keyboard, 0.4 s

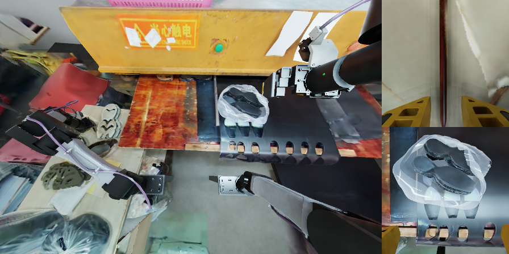R 277 248 226, 0 88 48, 100 1 -2, 93. L -692 675 295, -20 94 26, 76 -2 65, 24. Camera 704, 0 92 40, 100 0 0

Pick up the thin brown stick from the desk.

L> d1 f8 w1 l1 x1
